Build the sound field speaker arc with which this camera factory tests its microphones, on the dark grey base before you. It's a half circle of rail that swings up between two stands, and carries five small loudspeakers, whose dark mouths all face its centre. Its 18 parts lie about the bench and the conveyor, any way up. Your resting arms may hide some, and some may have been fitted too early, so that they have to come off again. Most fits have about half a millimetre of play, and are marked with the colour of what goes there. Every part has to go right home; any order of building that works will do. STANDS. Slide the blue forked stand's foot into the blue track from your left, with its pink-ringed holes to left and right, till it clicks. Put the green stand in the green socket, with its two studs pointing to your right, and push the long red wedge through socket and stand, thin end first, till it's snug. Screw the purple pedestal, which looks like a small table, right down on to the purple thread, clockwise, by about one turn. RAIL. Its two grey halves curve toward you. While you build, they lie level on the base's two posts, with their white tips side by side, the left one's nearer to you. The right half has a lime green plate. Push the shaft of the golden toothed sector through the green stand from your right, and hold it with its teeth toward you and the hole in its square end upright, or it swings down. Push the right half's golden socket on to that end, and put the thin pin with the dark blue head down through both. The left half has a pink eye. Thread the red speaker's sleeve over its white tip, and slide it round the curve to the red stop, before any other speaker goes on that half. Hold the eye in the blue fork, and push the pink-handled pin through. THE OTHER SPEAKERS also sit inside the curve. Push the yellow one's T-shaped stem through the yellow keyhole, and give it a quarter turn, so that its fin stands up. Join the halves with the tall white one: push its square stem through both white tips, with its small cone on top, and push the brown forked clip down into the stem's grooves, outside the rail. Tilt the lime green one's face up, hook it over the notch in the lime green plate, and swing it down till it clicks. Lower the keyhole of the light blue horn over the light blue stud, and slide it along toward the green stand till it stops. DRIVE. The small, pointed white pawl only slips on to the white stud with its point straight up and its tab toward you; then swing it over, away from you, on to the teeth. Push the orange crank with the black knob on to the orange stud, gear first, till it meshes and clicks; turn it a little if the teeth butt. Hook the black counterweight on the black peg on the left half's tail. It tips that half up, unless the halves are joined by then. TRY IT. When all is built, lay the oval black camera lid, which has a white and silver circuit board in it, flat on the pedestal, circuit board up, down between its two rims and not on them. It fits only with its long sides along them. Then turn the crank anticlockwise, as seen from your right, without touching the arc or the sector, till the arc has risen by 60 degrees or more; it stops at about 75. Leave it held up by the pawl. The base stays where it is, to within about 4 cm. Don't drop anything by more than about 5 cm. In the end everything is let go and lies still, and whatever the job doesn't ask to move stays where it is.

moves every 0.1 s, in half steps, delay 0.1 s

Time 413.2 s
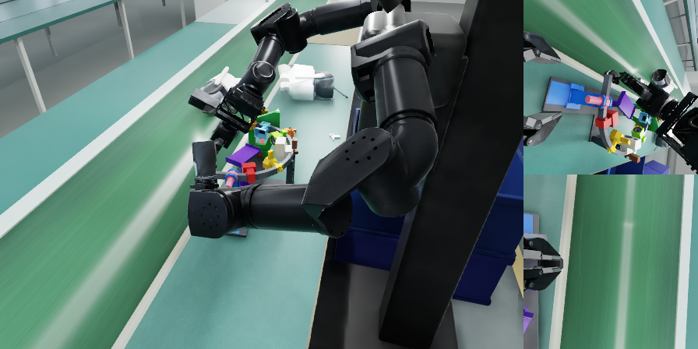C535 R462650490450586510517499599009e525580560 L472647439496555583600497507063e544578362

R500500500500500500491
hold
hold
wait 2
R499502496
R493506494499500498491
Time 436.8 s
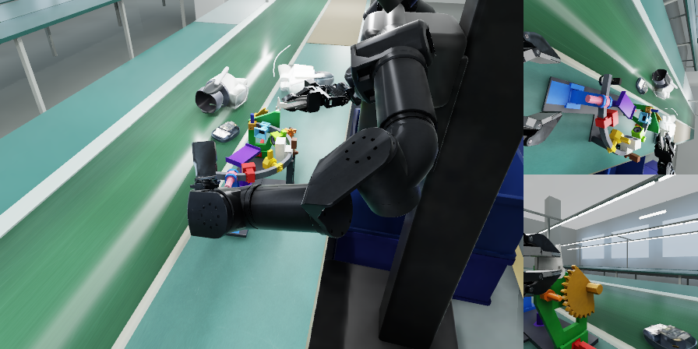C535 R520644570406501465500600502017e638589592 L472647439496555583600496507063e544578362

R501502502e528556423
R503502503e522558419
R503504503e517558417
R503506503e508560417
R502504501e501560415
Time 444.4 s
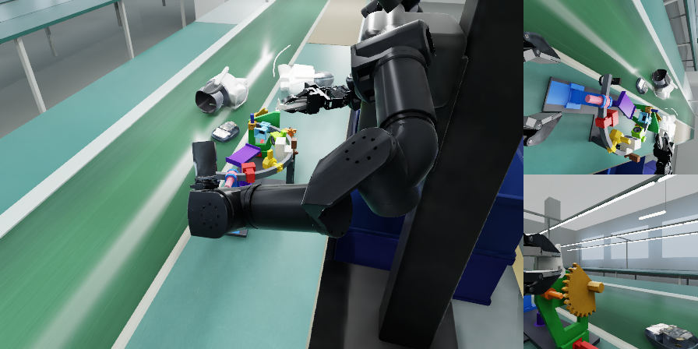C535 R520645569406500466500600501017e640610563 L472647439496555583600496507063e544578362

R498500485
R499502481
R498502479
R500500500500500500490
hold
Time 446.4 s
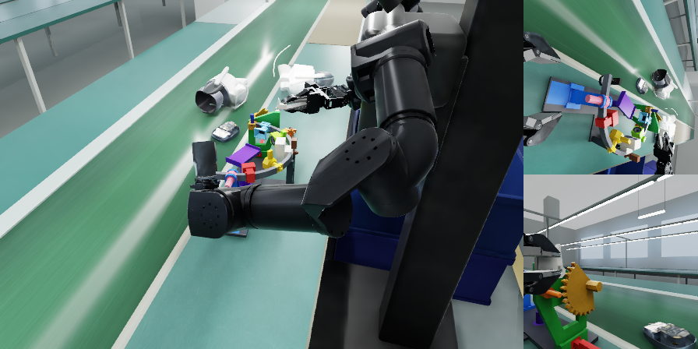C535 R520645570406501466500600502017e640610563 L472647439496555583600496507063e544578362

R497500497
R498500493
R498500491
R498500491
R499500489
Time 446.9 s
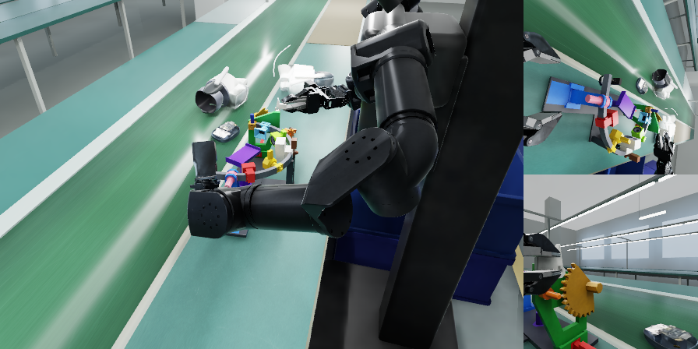C535 R520645569406500465500600502018e640610563 L472647439496555583600496507063e544578362

R499500487
R498500485
R499502481
R498502483
R500500500500500500490
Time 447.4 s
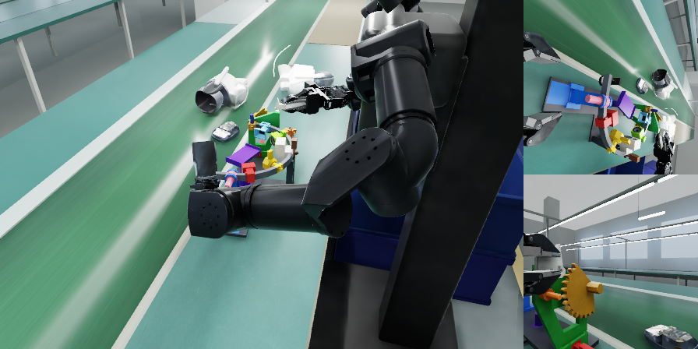C535 R520645568406500467499600502017e640610562 L472647439496555583600496507063e544578362

hold
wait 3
R501500502
R502502507498498499490
R503502511
R501502511
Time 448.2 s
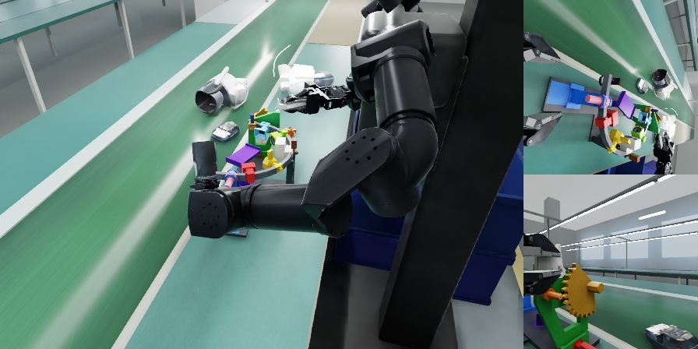C535 R520645569406500466500600501017e640610563 L472647439496555583600496507063e544578362

R500500506
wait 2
R503498503
R507496504501498498490
R506498500
R502500494
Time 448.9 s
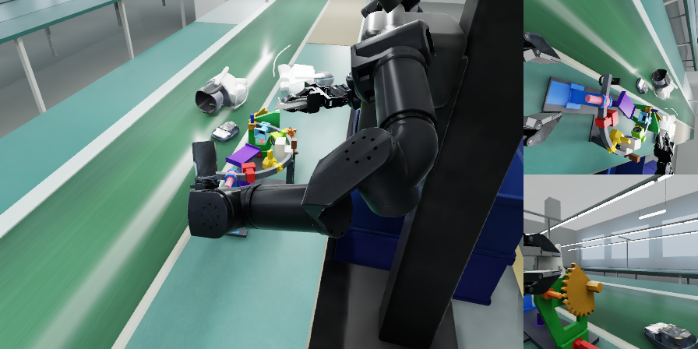C535 R521645570406501465501600501018e640610564 L472647439496555583600496507063e544578362

R500500492
R500502492
R500502492
R499502489
R499502487
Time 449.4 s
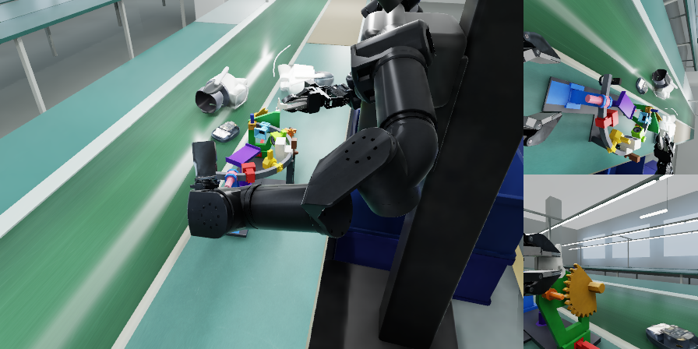C535 R521644569406501465501600502018e641610563 L472647439496555583600496507063e544578362

R498502485
R499502481
R499500481
R501500488
R499500487
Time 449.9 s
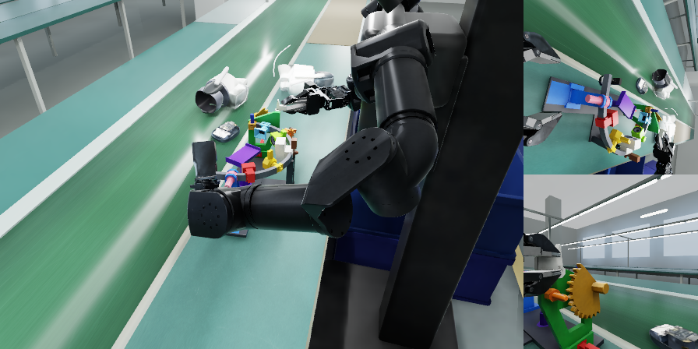C535 R520645566406501465501600502018e641610561 L472647439496555583600496507063e544578362

R500500484
R500500485
R502500494
hold
hold
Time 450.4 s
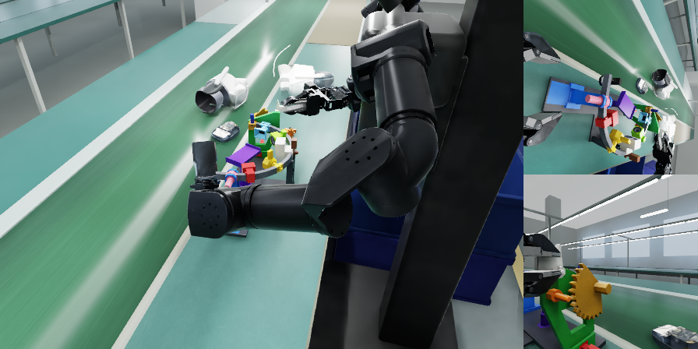C535 R520645564406502465501600502018e641610561 L472647439496555583600496507063e544578362

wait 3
R501498498498500485490
R498496499494500469490
R498494499495500465490
R498496499495500465490
R498496499496500464490
R496496499496498464490
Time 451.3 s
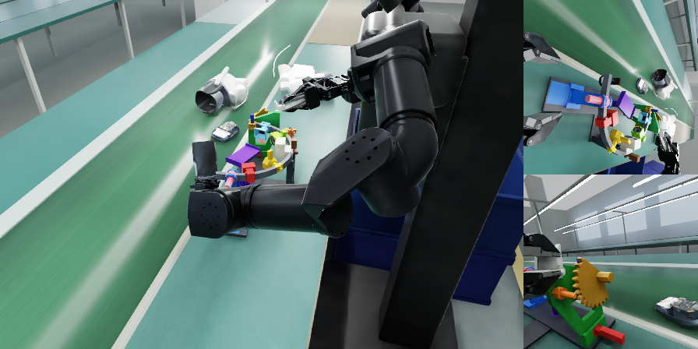C535 R519644564409525465528596496017e643607563 L472647439496555583600496507063e544578362

R496496499497498464490
R496496499496500464490
R494496498496500464490
R493496496495498465490
R493496496495498465490
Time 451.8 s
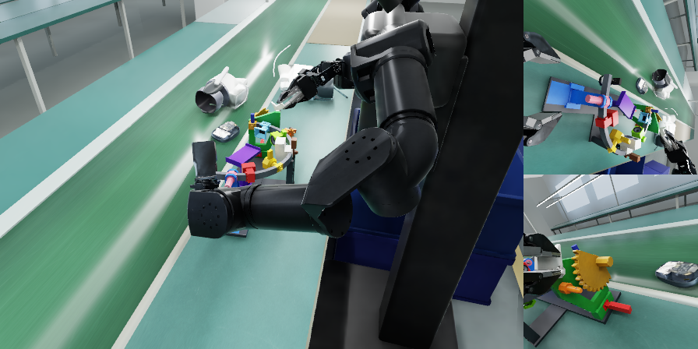C535 R518643565422551464558581491017e642605571 L472647439496555583600496507063e544578362

R493496496496498464490
R493498496496498464490
R493498496495498465490
R493498496493498465490
R491498495494498463490
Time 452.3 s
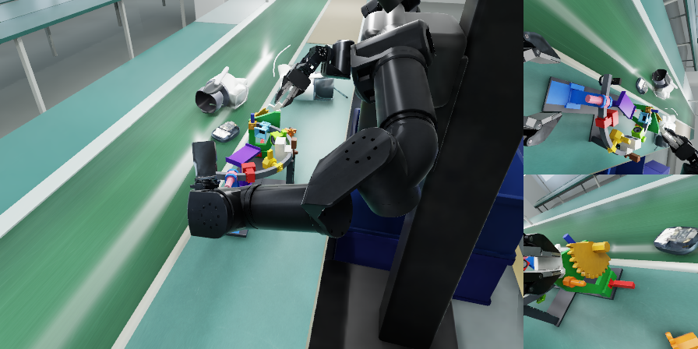C535 R516643565442571461580558486017e633606580 L472647439496555583600496507063e544578362

R491498495496498464490
R491498495496496464490
R493498496494498463490
R493500496494498463490e427474561
R495498496496498478490e457474544
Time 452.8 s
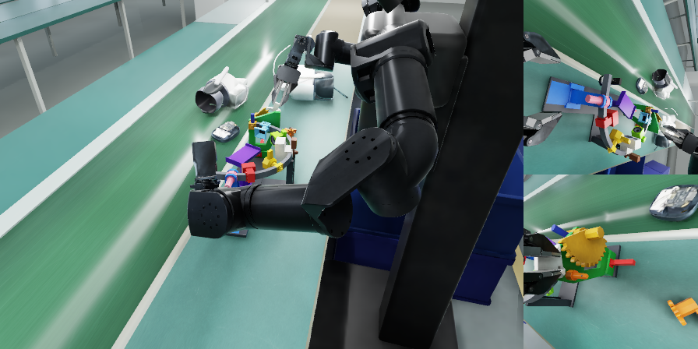C535 R514643565468584457595528483017e619606590 L472647439496555583600496507063e544578362

R498498499500496492490
hold
hold
hold
hold
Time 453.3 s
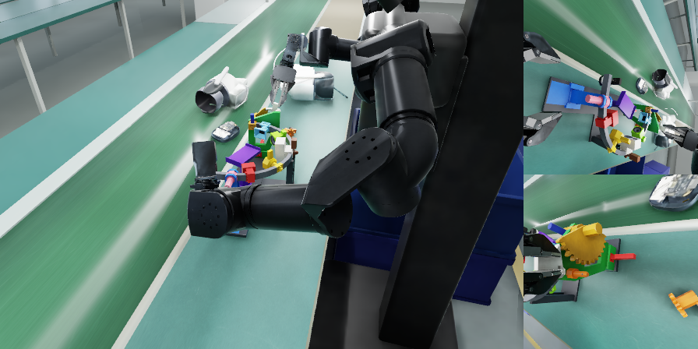C535 R514643565474586456596521484017e614604595 L472647439496555583600496507063e544578362

R502500499500500500521
R502500499500500500521
R500500500500500500517
R499500502500500500505
hold
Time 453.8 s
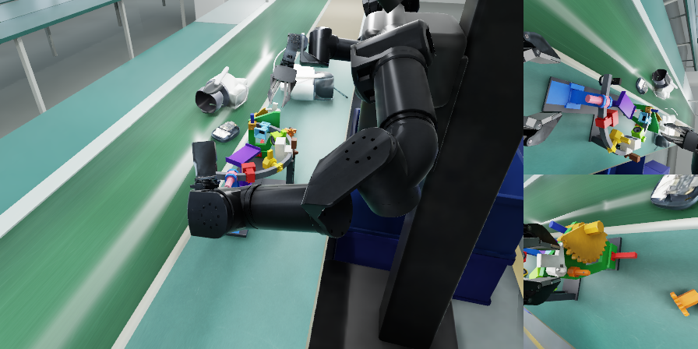C535 R514643565474586455597521484036e614603595 L472647439496555583600496507063e544578362

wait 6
R504484509500500500509
R510468517500500500509
R511478526505494495506
R512498532511490491500e487456538
R510534546518478478500e460440555
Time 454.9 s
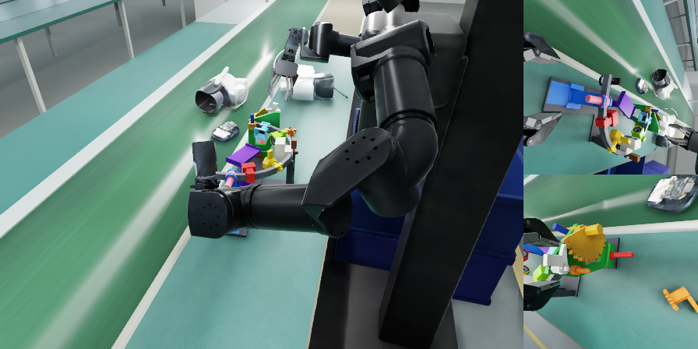C535 R516639569477587456597519487045e613601597 L472647439496555583600496507063e544578362

R511562557527468470500
R507576564530466467500
R503576563530464465500e409470529
R501576563530464465500e398454532
R499570572534462466500
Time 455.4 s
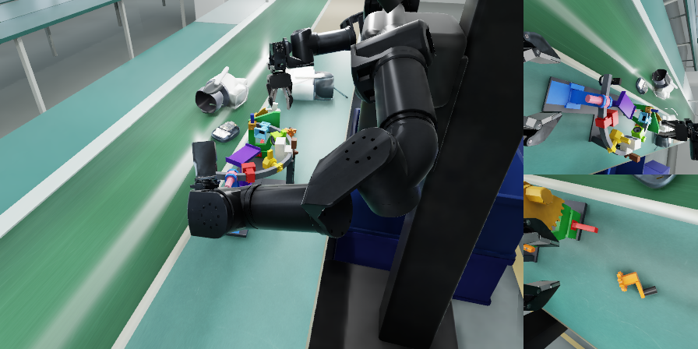C535 R520657582513596475598491517045e597591607 L472647439496555583600496507063e544578362

R499568572534462468500
R497568570532464467500
R494556559528468473500
R491542549525474478500
R491530533517482484500
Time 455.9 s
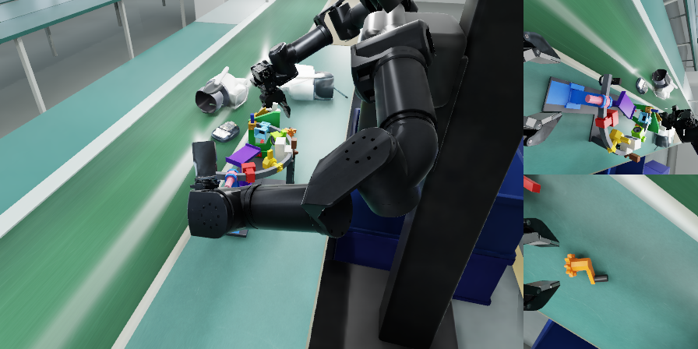C535 R522675597542591507583459537045e574585608 L472647439496555583600496507063e544578362

R494524523512486487500
R497512512506492493500
R497504503
hold
hold
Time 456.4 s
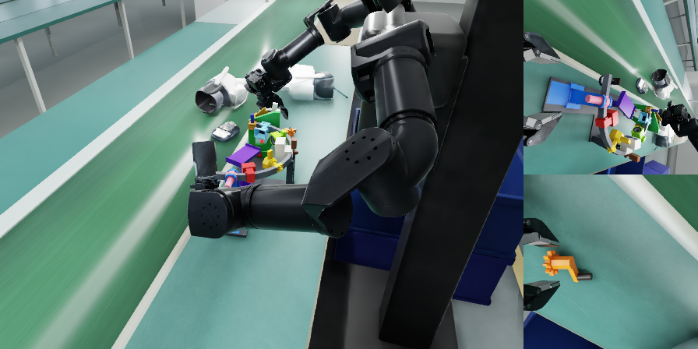C535 R522679602547587517577450540045e566585605 L472647439496555583600496507063e544578362

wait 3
R510520501
R522540504
R530546504
R528540504
R520528503e494498498
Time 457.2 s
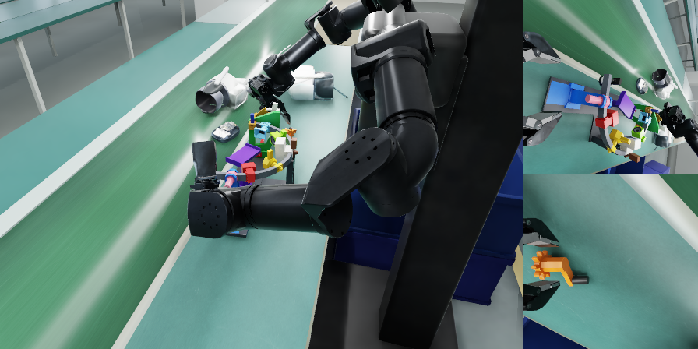C535 R524685602547587517577451541045e566587604 L472647439496555583600496507063e544578362

R516522502e492492500
R507510506
R503506505
R504504501
hold
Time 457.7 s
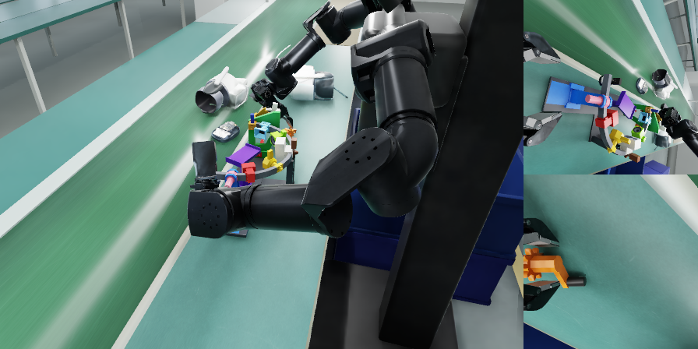C535 R527689603547587517577450541045e565587604 L472647439496555583600496507063e544578362

hold
hold
R502502501500500500464
R502502501500500500464
R502500501500500500475
R500500500500500500489
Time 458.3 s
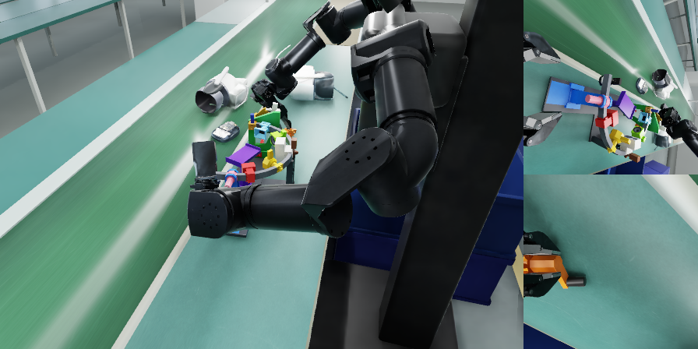C535 R527689603547587517577450541022e566586604 L472647439496555583600496507063e544578362

R500500500500500500489
R500500500500500500489
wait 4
R500476500
R500452500
R489440487499512512490
R481440472500522523490
R479440457500530531490
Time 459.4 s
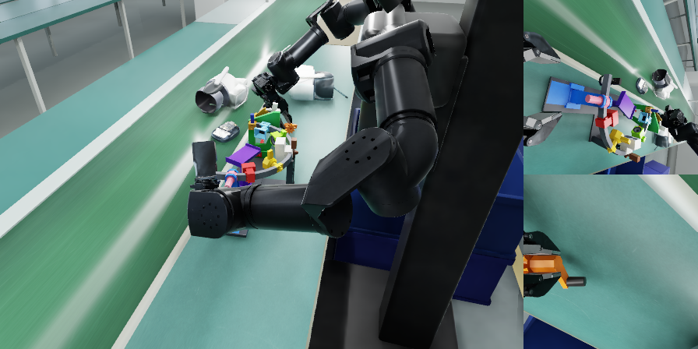C535 R527681601544588515581453536022e570582607 L472647439496555583600496507063e544578362

R477440448498534537490
R481440443498536537490
R482440443499536535490
R482444443499534535490
R483446448499532533490
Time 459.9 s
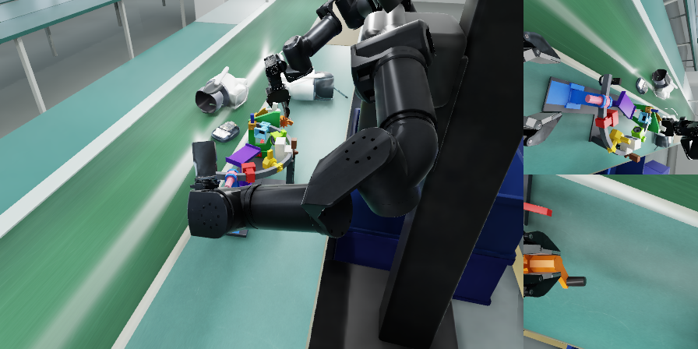C535 R521667588517598505598482506022e582576613 L472647439496555583600496507063e544578362

R488454455498528529490
R488460459497522524490
R491470471500516516490
R494478478499512512490
R495488486498506506490
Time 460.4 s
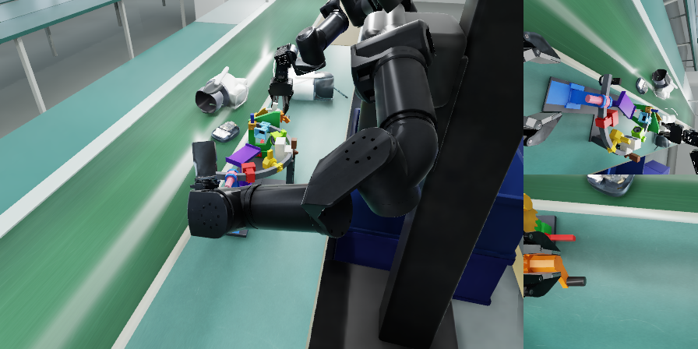C535 R518658579497600503599504485022e586574614 L472647439496555583600496507063e544578362

R498494493e505512497
R496498499e505510497
hold
hold
hold
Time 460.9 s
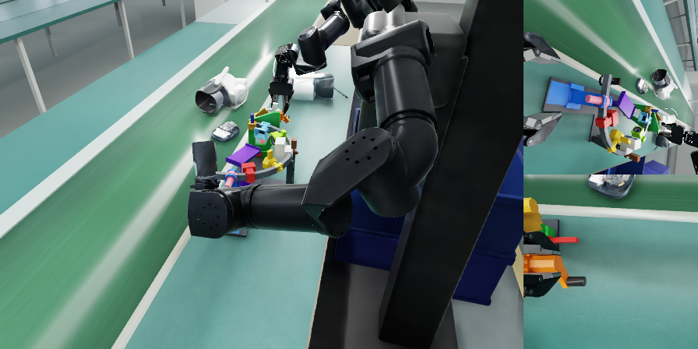C535 R518657578496600503598505483022e587576613 L472647439496555583600496507063e544578362

hold
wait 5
R501500498500498506490
R501502498499498510490
R504502495
R504502495
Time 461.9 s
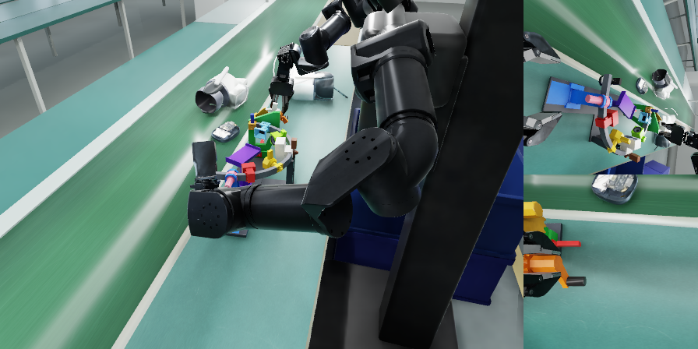C535 R517657577491600502598509484022e588576613 L472647439496555583600496507063e544578362

R500500492
R500500492e504518495
R501500490e505520495
R504504487
R504504487
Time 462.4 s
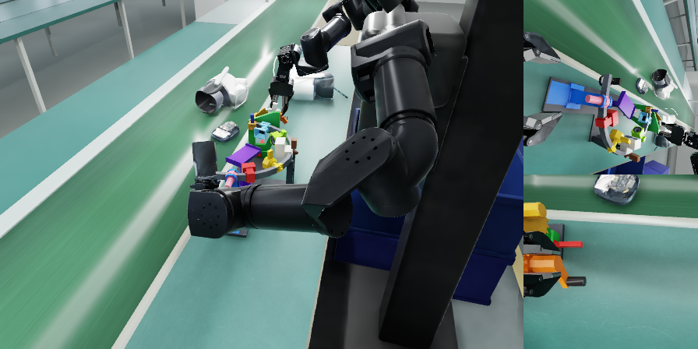C535 R517657576491600503598509484022e588578613 L472647439496555583600496507063e544578362

R500500485498498499490
R498500483
R497500481
R498502477
R497502472
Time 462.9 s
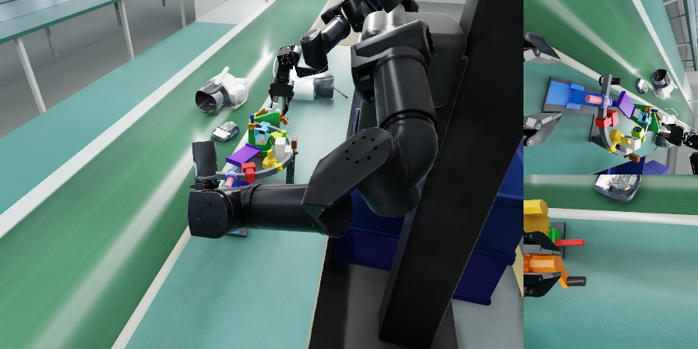C535 R517657575492600503598509483022e587579612 L472647439496555583600496507063e544578362

R496502470
R498500479e494518492
R497500474e494518492
R498502470
R496502468
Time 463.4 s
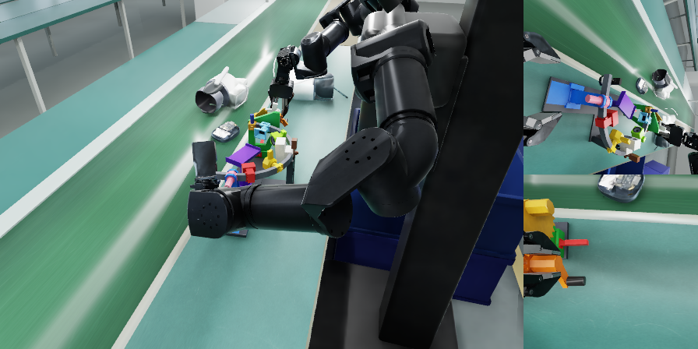C535 R517657572492600504598509483022e586582611 L472647439496555583600496507063e544578362

R496502464496496501490
R500500500500500500490
R500500500
hold
hold
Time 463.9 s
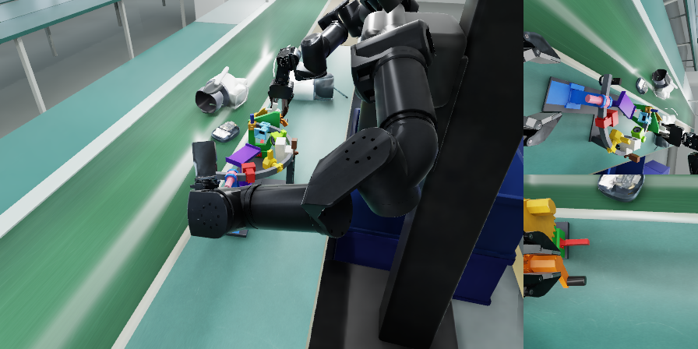C535 R517657571492600504598508482022e585583611 L472647439496555583600496507063e544578362

R499500496
R500500494
R500500492
R499500487498498499490
R500500485
R498500483
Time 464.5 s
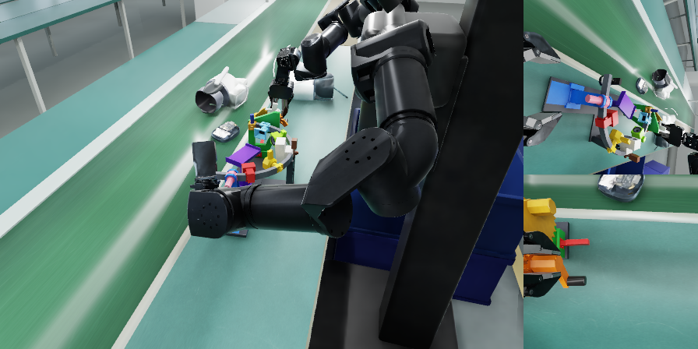C535 R517657571492600504598508481022e584583610 L472647439496555583600496507063e544578362

R498500479
R497500474e482498499
R497500472496494501490e482496499
R496500470496492501490
R500500500500500500490
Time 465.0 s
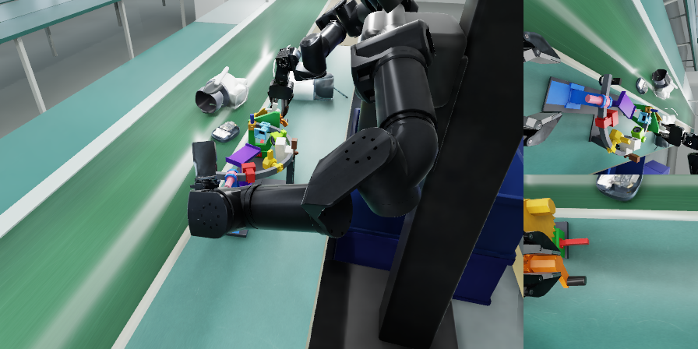C535 R517657571493600505598508480022e583583610 L472647439496555583600496507063e544578362

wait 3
R500500494
R500500492500496500490
R499500489
R499500487500494500490
R501498490
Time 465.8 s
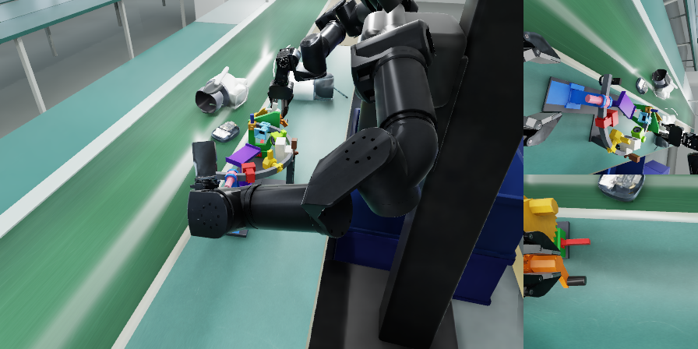C535 R516657570493600505598508481022e582583610 L472647439496555583600496507063e544578362

R501498490498496499490
R499498487
R500498485501500498490
R500500484501498498490
R499500481e484494500
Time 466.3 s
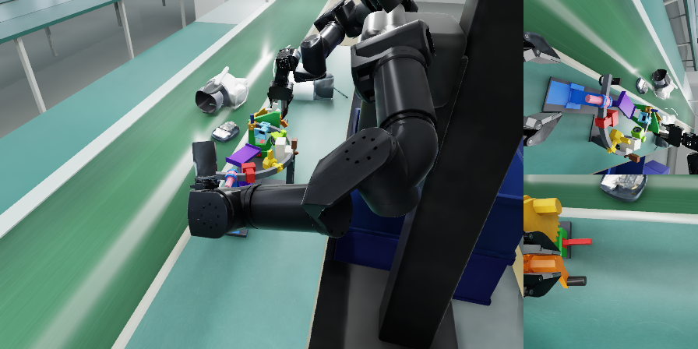C535 R516657569493600506598508482022e581583610 L472647439496555583600496507063e544578362

R500500485e487492501
R500498484
R500498485
R499500487
R500500492498498501490
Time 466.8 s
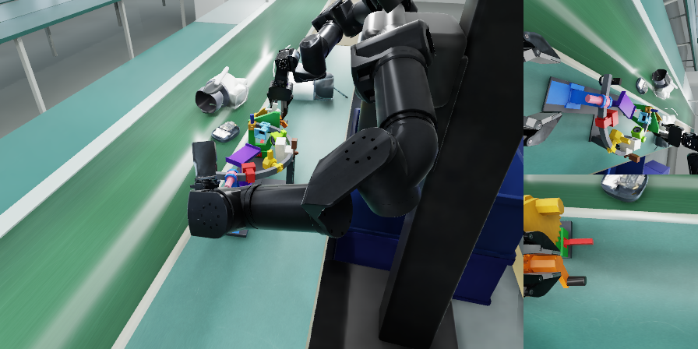C535 R516657568493600506598508482022e579582610 L472647439496555583600496507063e544578362

R501500498
R500500500500500500490
hold
hold
hold
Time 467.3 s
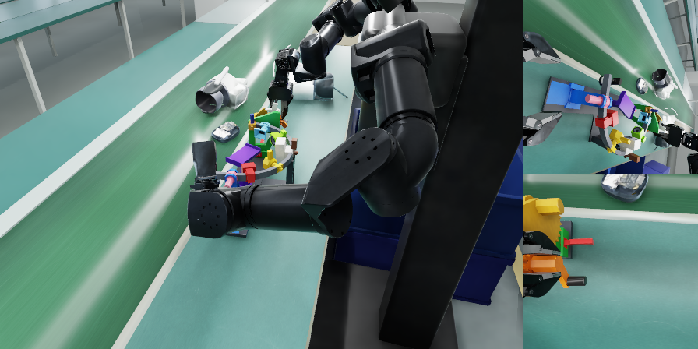C535 R516657568493600506598508482022e579582610 L472647439496555583600496507063e544578362

hold
R500500500500500500514
R500500500500500500511
R500500500500500500508
hold
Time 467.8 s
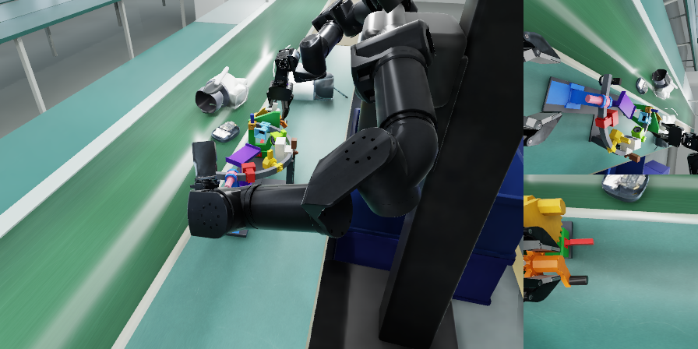C535 R516657568493600506598508482031e579582610 L472647439496555583600496507063e544578362

hold
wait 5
R502472499500500500540
R505446497500500500540
R501416498501500502540
R501400496501500502540
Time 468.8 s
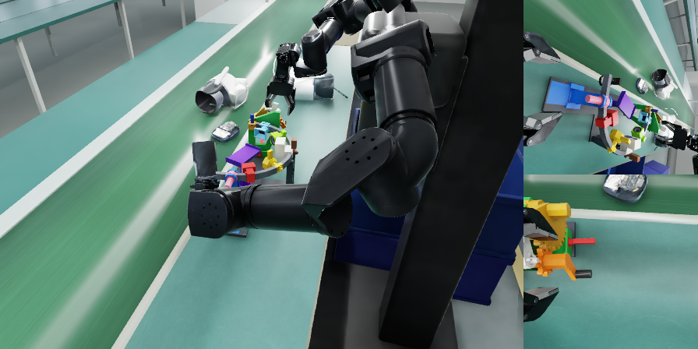C535 R517650567495600506598506482067e579579611 L472647439496555583600496507063e544578362

R486416505503486505534
R475440516505472505521
R467468530507460504507e523450515
R458486538509452505500e523454513
R455492544511450505500
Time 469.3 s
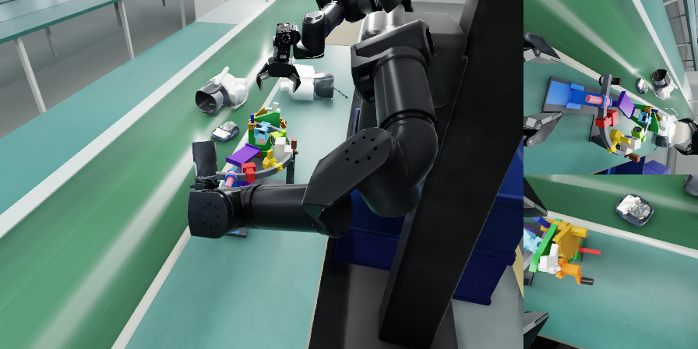C535 R513636569491599507599508507106e581570614 L472647439496555583600496507063e544578362

R457496542510452503500
R457498542510452503500
R455498542510450503500
R455498544512448503500
R455498542511448505500
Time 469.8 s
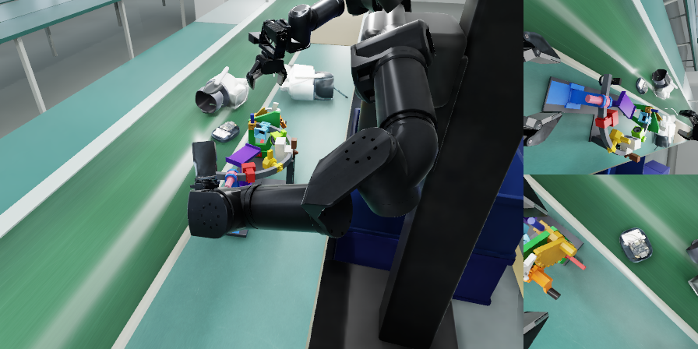C535 R503636578485598509585508553106e584565615 L472647439496555583600496507063e544578362

R454500539509448505500
R454504539510446503500
R451518541510446503500
R450532538510446503500
R453556537510446501500
